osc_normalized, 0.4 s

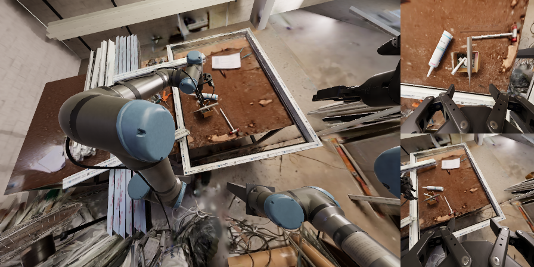R 379 -368 568, 48 0 -87, 2 -100 1, 87. L 594 127 237, 0 -1 -100, -88 -47 0, 87. Camera 84 -5 904, 35 12 -93, 14 -99 -8

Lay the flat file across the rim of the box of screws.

[0.000, 0.000, 0.000, 0.000, 0.000, 0.000, -0.99, -0.009, 0.010, 0.012, 0.000, 0.000, 0.000, -0.99]
